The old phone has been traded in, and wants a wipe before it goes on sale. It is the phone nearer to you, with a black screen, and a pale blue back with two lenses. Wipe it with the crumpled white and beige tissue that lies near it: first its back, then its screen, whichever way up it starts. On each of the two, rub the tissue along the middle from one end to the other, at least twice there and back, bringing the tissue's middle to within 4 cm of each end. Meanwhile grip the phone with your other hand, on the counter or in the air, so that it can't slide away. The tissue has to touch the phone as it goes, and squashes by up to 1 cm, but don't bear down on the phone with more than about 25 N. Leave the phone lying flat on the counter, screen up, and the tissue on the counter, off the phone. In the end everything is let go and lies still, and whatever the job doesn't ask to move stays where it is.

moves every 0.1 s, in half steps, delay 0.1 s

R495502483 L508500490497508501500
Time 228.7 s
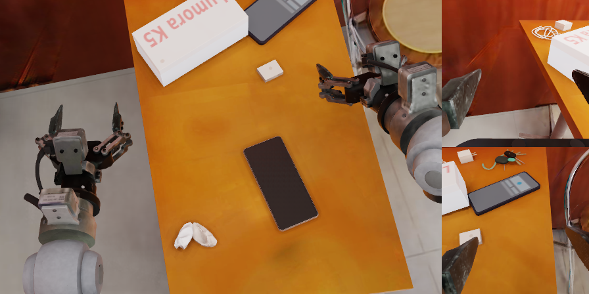C568 R550704373473555579594498534089e642672257 L446708352496524597600497505088e449701188

R492506468502498501500 L515502482496516505500
R481512434505494504500e540456478 L524500462493530508500
R476520407505492504500e547446470 L538502448490542511500
R474530389504490501500 L535502442488546515500e392438470
R472532388506492502500 L538504441487546512500e394434482
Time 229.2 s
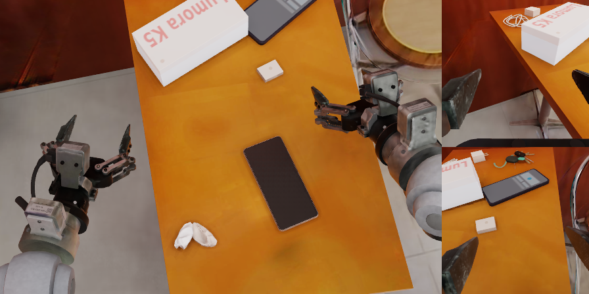C568 R546705357468550581593499537089e648667251 L454710342523532592597503475088e434693184

R474538387503492503500 L538504441487546512500
R470542386501492504500 L540506442489546513500
R474542389503492503500 L539508444489546513500
R472544388503492503500 L539512444487546512500
R474548389501492503500 L536514445489546513500
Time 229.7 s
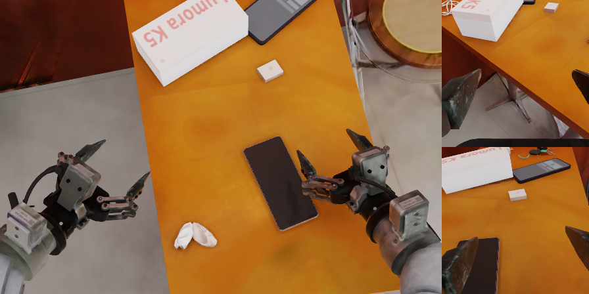C568 R539712332462542582590499543089e651663241 L465711327554546571577508437088e413678185

R474548389501492504500 L539516444489548513500
R477548396501492504500 L537518443487548512500
R481552404501494503500 L536518447487546512500
R488540432 L536520447489546513500
R491532452497498501500 L538520446489548513500
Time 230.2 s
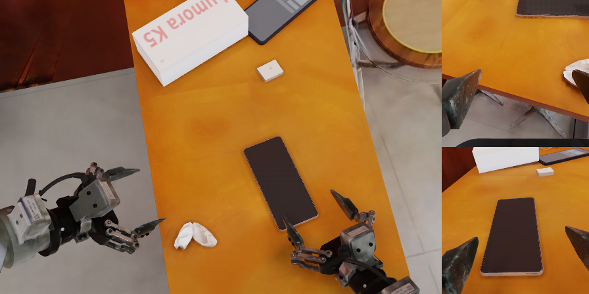C568 R533721310456538581588500548089e651663232 L477716310573560533538505408088e401670198

R497512480 L536518451488544511500
R501510492 L532516458490540511500
L525512473493528508500
L517506483497518503500
L507504492497508501500
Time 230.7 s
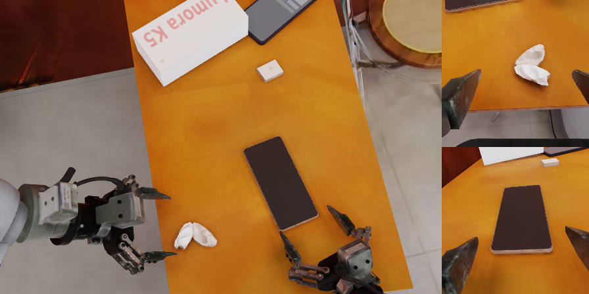C568 R533722308455538581588500548089e651664231 L483719302574566510512501401088e399669209

L503504499e493490508
Le492490504
hold
hold
hold
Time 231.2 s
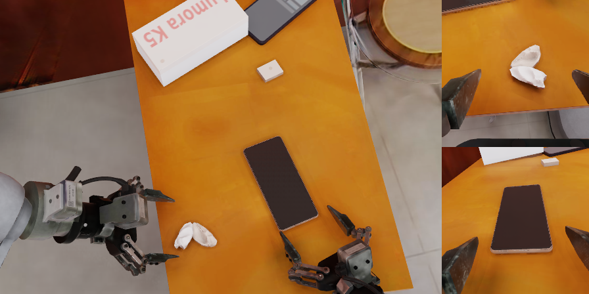C568 R533723308456538581588500548089e649667230 L484720301574567509511500401088e399670211

R495506507500504500500 L507508498
R491514514500508500500 L516518497
R488522523500512500500 L525534496500498500477
R487528529502514501500 L529546495500498500477
R489526526502508501500 L521540495499500497483
R491522518 L514530496499500497495
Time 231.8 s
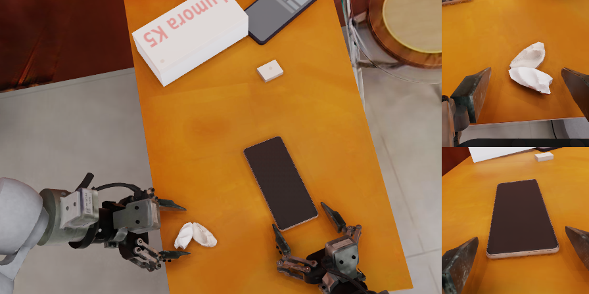C568 R530729313462538585591501541089e644674227 L488728301574567510512501401066e400672210

R496514511 L506520502e499500504
R499508508 L507512498e499498504
R501502504500500500460 L501504498500500500460
R501502503501500498460 L500502500500500500460
R500504500499500497460 L500502500499500502460
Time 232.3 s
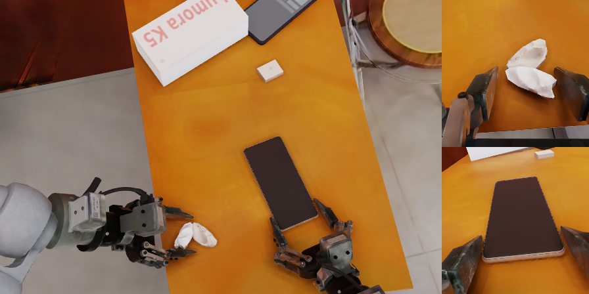C568 R530729314462537585591500541074e643676228 L489730301574566510513500401040e401672211

R500506500498500499460 L500500500499500502460
R503506499498500499460 L501500498500500500460
R503506499499500497460 L501502498500500500460
R503506499
R503506499
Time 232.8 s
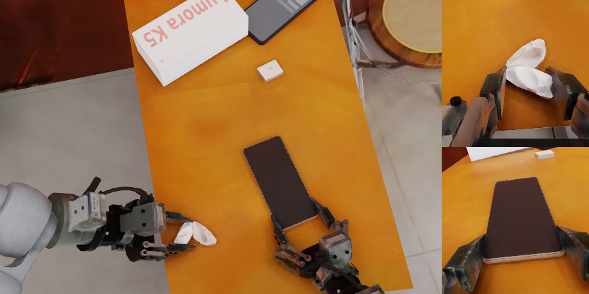C568 R530729314462537585591500541074e642676228 L489730301574567510513500401040e401672211

R503506499
R503506499
R503504499
R503504499
R503504499
R503504499
R503504499
R503504499
R503504499
R501504498
R500504500
R500488500 L500480500499502496490
R501470498 L500462500501506492490
R501436498514480479490 L495444526501516473490
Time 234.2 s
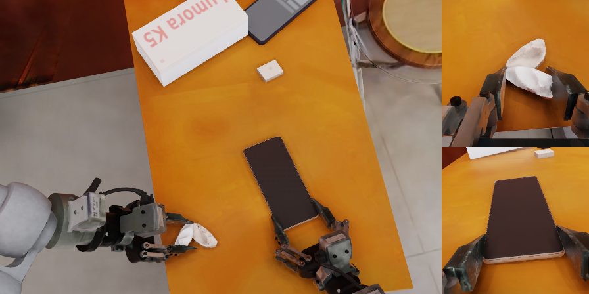C568 R531729313463540584591499541074e645672230 L490727300576565508511499401040e402674214

R497402501529460459490 L489438549500524458490
R495394507542448447490 L480460576501522454490
R494404504545444444490 L478478581501520456490e531520615
R496422501550442443490 L482494564499514468490e505484599
R495426502554442445490 L480502546498508482490
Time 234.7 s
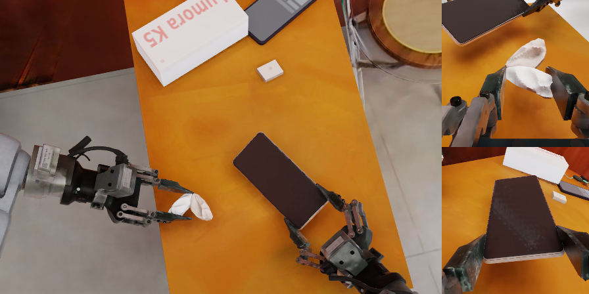C568 R531710313444536575546438564074e656649244 L488717314594531489488500401040e406677231

R497440501555444445490 L488500521499504491490
R496444499559444447490 L494500511
R497456497560444449490 L501496504e481468512
R497462497562444452490 L501492504e476462513
R500472500567446456490 L496498501
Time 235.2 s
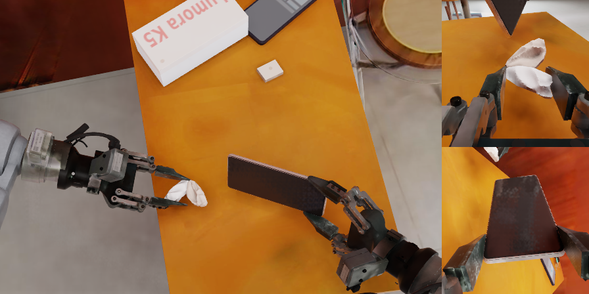C568 R531701311427532561486407533074e661628253 L487718315595529488487500401040e404672239

R500478500568446456490 L499496502
R502488501570448459490 L499494504
R502490501572448464490 L499492504e484472509
R502500501575448467490 L499492504e481466512
R502504501576450470490 L497496503
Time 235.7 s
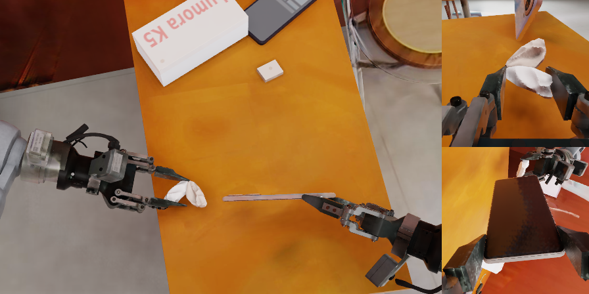C568 R532700309413527541455421457074e661619254 L487718315595529488487500401040e401668240

R501512503579452475490 L512496502
R501514503579452479490 L523496502
R502526505581452482490 L542500496e497490509
R502532507582452484490 L558502493e500490513
R499532510560468492490 L563502490
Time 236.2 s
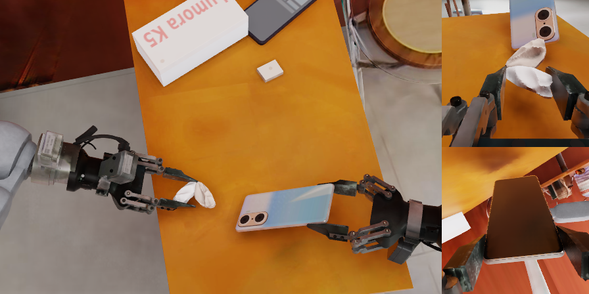C568 R534707307404524517479483404074e661626254 L493720315595529489488500401040e401666242

R498528512539480497490 L562502492
R496518505519490500490 L551498493
R495508509506498502490 L536498494
R494504504 L520494498
R496502501 L508492501
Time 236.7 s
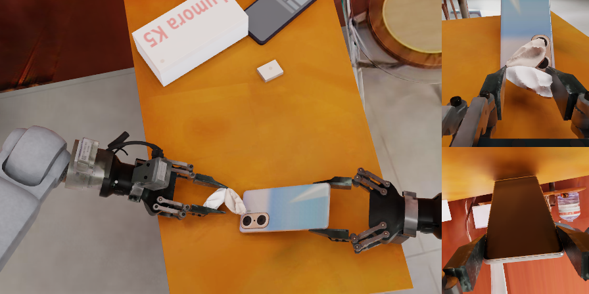C568 R534711308403522513486499401074e660635254 L504721313595529488487500401040e402667244

L504494501
L503494503
L503494503e496492505
L503492503e496492505
L501492504
L499492504
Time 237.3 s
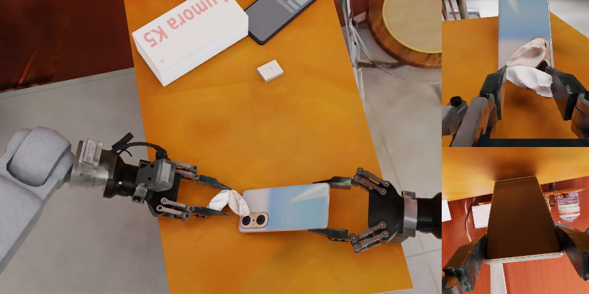C568 R534711308403522513487499401074e660635254 L504722313595529487487500401040e402666244

L499492504
L499492504
L501492504
L501492504
L501494503
L501494503
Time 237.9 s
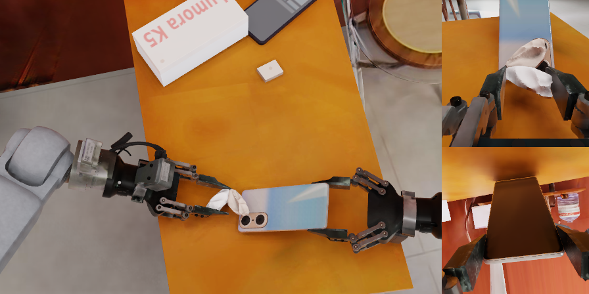C568 R533711308403522513487499401074e660635254 L504721313595529488487500401040e402666244

L508502501500498500490
L516508497
L522514491497498501490
L526518492
L524514493
L518512496
